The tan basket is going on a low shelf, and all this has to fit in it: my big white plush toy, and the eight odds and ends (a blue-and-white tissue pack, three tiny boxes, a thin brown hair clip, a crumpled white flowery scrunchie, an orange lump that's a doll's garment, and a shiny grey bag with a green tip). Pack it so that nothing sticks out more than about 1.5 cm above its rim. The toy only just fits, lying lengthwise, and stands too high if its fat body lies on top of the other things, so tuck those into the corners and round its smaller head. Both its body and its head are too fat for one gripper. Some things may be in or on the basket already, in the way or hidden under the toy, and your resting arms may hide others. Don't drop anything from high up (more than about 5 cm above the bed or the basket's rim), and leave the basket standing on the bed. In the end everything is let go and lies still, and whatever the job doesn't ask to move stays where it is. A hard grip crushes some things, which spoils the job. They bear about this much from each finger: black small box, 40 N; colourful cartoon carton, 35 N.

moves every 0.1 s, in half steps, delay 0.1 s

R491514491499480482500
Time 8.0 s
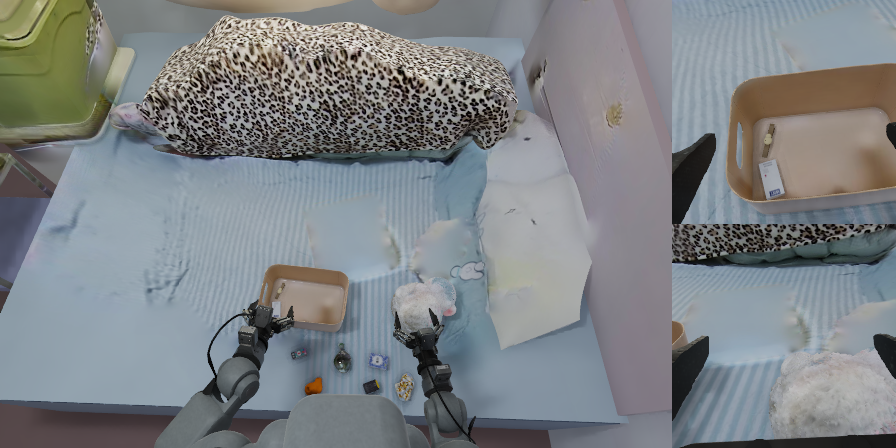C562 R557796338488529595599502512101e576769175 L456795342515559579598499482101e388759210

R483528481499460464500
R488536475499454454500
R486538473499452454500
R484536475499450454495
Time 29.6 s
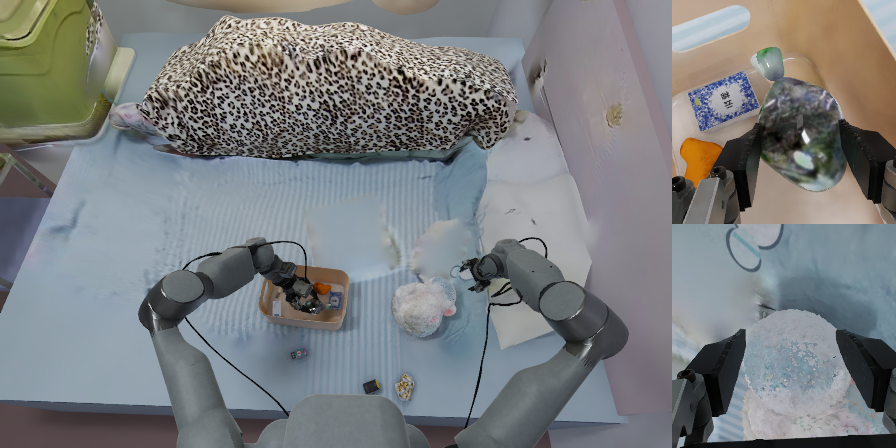C562 R607818366489598514537518409060e612677292 L483835348549583473453499412047e412711311

L521566488500524498490e549572508
L512548493500510500490e522554498
L516534495
L510516499502500500514
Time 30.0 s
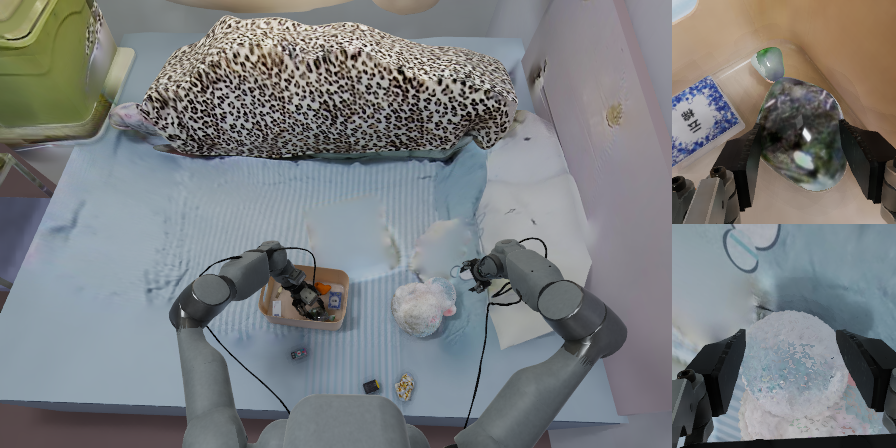C562 R607818366489598514537517409060e611677292 L486847345545583466440499420047e421723314

L504504500502500500514
L502498502500500500511
hold
hold
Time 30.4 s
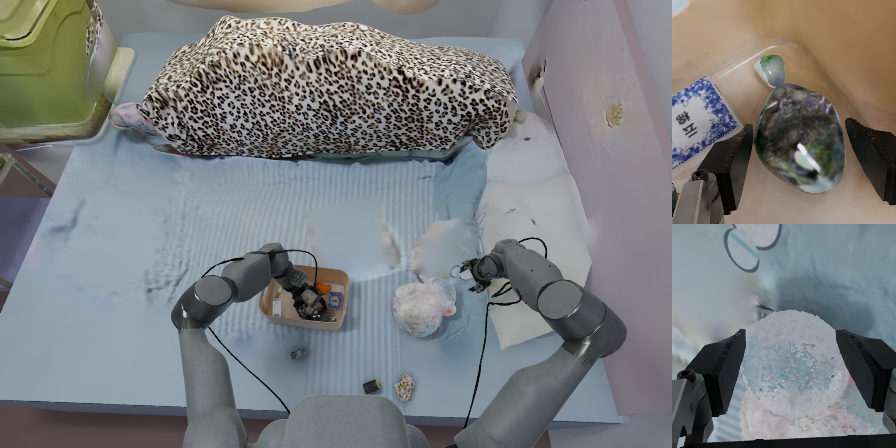C562 R607818366489598514537517409060e611677293 L487849345544583466440499420059e422725314

hold
hold
L494480506
L483462511
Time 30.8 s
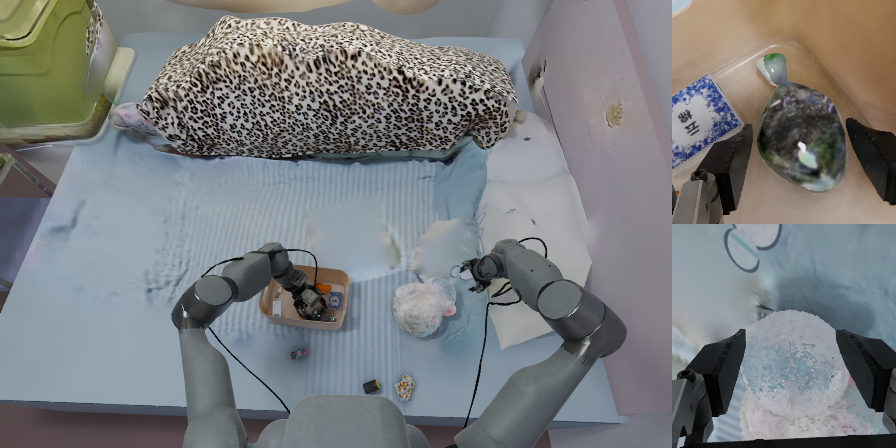C562 R607818366489598514537517409060e611677293 L487848345544583466440499420059e421723314

L474432522502484502500
L470414526502470506500
L492388521500462506500
L517372515500458506500e417422458
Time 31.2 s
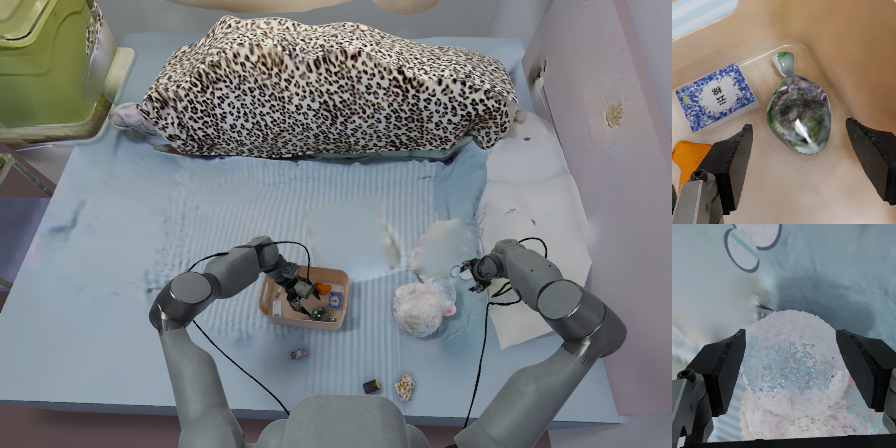C562 R607818366489598514537517409060e611677293 L482835349546585474454498411059e412714311

L568394493502456504505e437444463
L613420478504456504505
L637454450500460504508
L637470450500460504506
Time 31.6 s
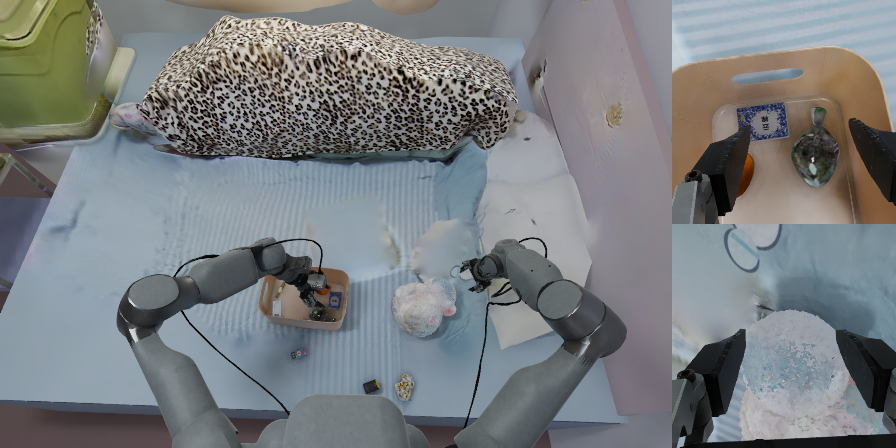C562 R607818366489598514537517409060e611677293 L496817350548587492488498401064e402703306

L634480446498460506509
L634482446498460506507e546546527
L625482451500464504508
L615486453500468502505
